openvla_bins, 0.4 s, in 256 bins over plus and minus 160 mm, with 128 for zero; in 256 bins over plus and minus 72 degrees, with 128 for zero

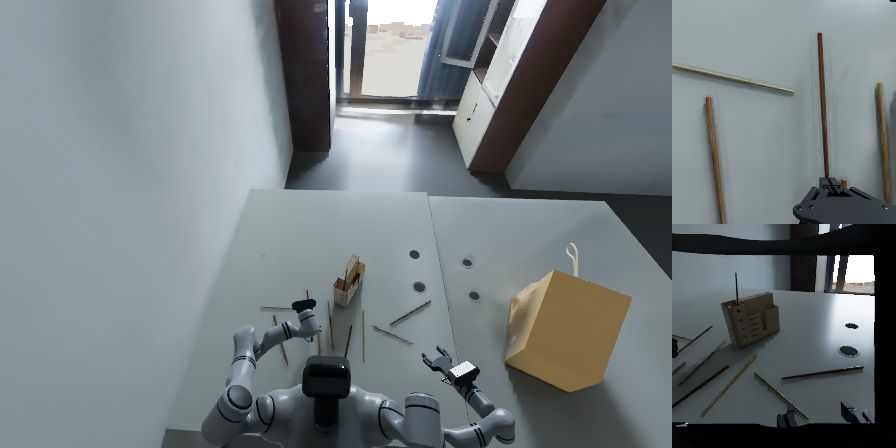R 383 514 1115, -33 -25 91, 92 -29 25, 62. L -111 495 1286, -3 45 89, 98 -14 11, 4. Camera 1349, 0 -63 -78

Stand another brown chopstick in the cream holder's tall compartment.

128 128 128 128 128 128 255 157 90 120 129 127 97 0
